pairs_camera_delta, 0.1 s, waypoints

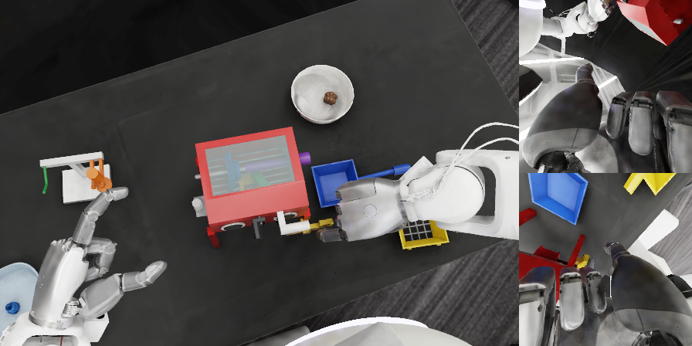R 144 96 873, -16 18 97, 98 9 15, 35, tips -53 -73 199, -48 -115 199, -24 -75 100, -4 -78 94, 14 -85 84. L -156 80 674, 86 -43 29, -45 -89 0, 91, tips -62 47 199, -64 155 198, -22 76 100, -2 78 94, 15 87 84. Camera 964, 0 -31 -95

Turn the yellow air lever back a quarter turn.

R: position x=+23 y=+2 z=-43 rotation rx=+0.1 ry=+0.0 rz=+0.0 grip=+4 little little_x=+0 little_y=+0 little_z=+0 | L: position x=+1 y=+0 z=+1 rotation rx=+0.1 ry=+0.0 rz=+0.3 grip=+2 thumb thumb_x=+0 thumb_y=+1 thumb_z=+0 index index_x=+1 index_y=-1 index_z=+0
